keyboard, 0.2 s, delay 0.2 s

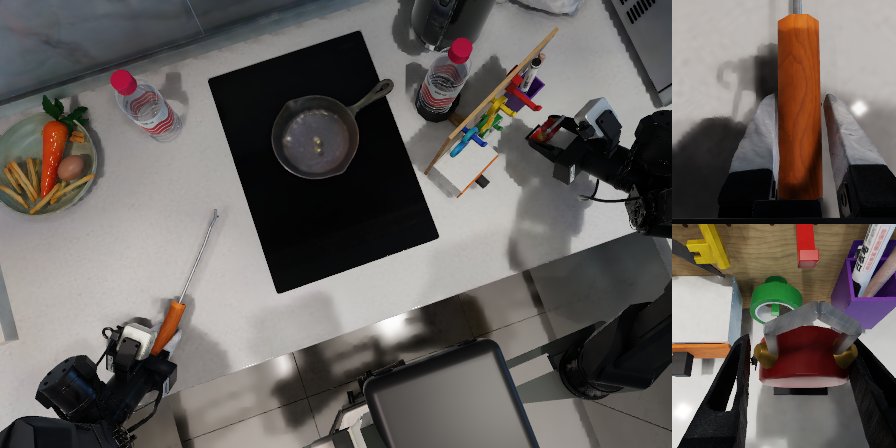R 341 779 275, -62 51 60, 71 1 71, 46. L -285 863 -47, 25 72 65, 93 -1 -36, 22. Camera 906, 0 99 16, 100 0 0

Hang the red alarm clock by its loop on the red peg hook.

R> a9 w10 x46 L> x22
